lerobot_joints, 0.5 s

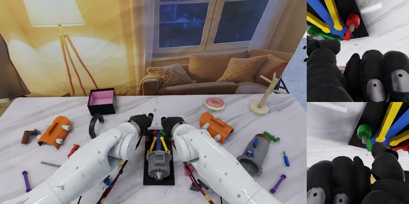R joints -66 -72 47 -76 -62 15 21, 558 -66 56, 12 24 -96, -97 23 -6, 30, tips -58 -110 191, -46 -149 201, -50 -116 104, -25 -109 113, -14 -106 108. L joints 62 -72 -40 -77 52 21 -17, 556 16 77, 18 -51 -84, 97 24 6, 29, tips -23 118 209, -9 145 208, -23 116 122, -2 109 119, 11 106 111. Camera 88 -19 703, 71 2 -70, 1 -100 -2
{"right_j1.pos": -65.6, "right_j2.pos": -71.9, "right_j3.pos": 46.6, "right_j4.pos": -76.2, "right_j5.pos": -61.7, "right_j6.pos": 14.9, "right_j7.pos": 20.8, "right_grip.pos": 32, "right_thumb_x.pos": -58.4, "right_thumb_y.pos": -110.4, "right_thumb_z.pos": 190.8, "right_index_x.pos": -45.7, "right_index_y.pos": -149.2, "right_index_z.pos": 201.3, "right_middle_x.pos": -49.8, "right_middle_y.pos": -115.8, "right_middle_z.pos": 103.7, "right_ring_x.pos": -25.4, "right_ring_y.pos": -108.7, "right_ring_z.pos": 112.8, "right_little_x.pos": -14.0, "right_little_y.pos": -106.4, "right_little_z.pos": 107.5, "left_j1.pos": 62.5, "left_j2.pos": -72.2, "left_j3.pos": -40.5, "left_j4.pos": -76.8, "left_j5.pos": 51.6, "left_j6.pos": 21.5, "left_j7.pos": -16.8, "left_grip.pos": 31, "left_thumb_x.pos": -22.9, "left_thumb_y.pos": 118.3, "left_thumb_z.pos": 208.9, "left_index_x.pos": -8.9, "left_index_y.pos": 144.9, "left_index_z.pos": 208.1, "left_middle_x.pos": -23.3, "left_middle_y.pos": 116.2, "left_middle_z.pos": 121.6, "left_ring_x.pos": -2.4, "left_ring_y.pos": 109.3, "left_ring_z.pos": 119.1, "left_little_x.pos": 11.3, "left_little_y.pos": 105.9, "left_little_z.pos": 111.3}

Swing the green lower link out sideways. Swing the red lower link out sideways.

{"right_j1.pos": -65.6, "right_j2.pos": -72.0, "right_j3.pos": 46.5, "right_j4.pos": -76.0, "right_j5.pos": -61.7, "right_j6.pos": 14.9, "right_j7.pos": 20.6, "right_grip.pos": 31, "right_thumb_x.pos": -58.4, "right_thumb_y.pos": -110.4, "right_thumb_z.pos": 190.9, "right_index_x.pos": -45.7, "right_index_y.pos": -149.3, "right_index_z.pos": 201.3, "right_middle_x.pos": -49.8, "right_middle_y.pos": -115.8, "right_middle_z.pos": 103.7, "right_ring_x.pos": -25.4, "right_ring_y.pos": -108.7, "right_ring_z.pos": 112.8, "right_little_x.pos": -14.0, "right_little_y.pos": -106.4, "right_little_z.pos": 107.5, "left_j1.pos": 61.7, "left_j2.pos": -73.8, "left_j3.pos": -39.1, "left_j4.pos": -73.1, "left_j5.pos": 53.1, "left_j6.pos": 21.4, "left_j7.pos": -15.7, "left_grip.pos": 31, "left_thumb_x.pos": -22.9, "left_thumb_y.pos": 118.3, "left_thumb_z.pos": 208.9, "left_index_x.pos": -8.9, "left_index_y.pos": 144.9, "left_index_z.pos": 208.1, "left_middle_x.pos": -23.3, "left_middle_y.pos": 116.2, "left_middle_z.pos": 121.6, "left_ring_x.pos": -2.4, "left_ring_y.pos": 109.3, "left_ring_z.pos": 119.1, "left_little_x.pos": 11.3, "left_little_y.pos": 105.9, "left_little_z.pos": 111.3}
